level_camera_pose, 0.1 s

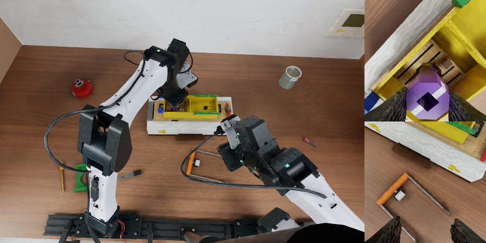R 146 646 245, -27 82 50, 88 -1 48, 43. L -11 692 429, 13 98 12, 70 0 -72, 34. Camera 836, 2 89 45, 100 -2 0
R536661311473582550588499548043 L497673357513598512570500428034

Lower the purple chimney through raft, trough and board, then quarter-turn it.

R536661311473582550588499548044 L497674357513598513570500429000
